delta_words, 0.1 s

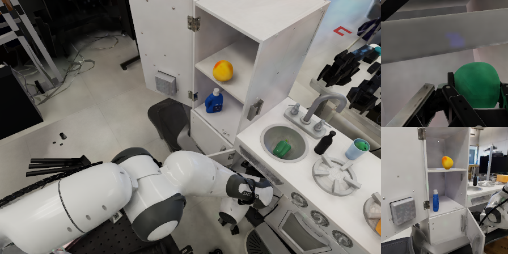R 319 946 521, 56 25 79, -79 -15 60, 46. Camera 987, 0 80 60, 100 0 0

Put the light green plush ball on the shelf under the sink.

R left 6 down 16 near 1 tipnear 2 tipleft 2 close 40
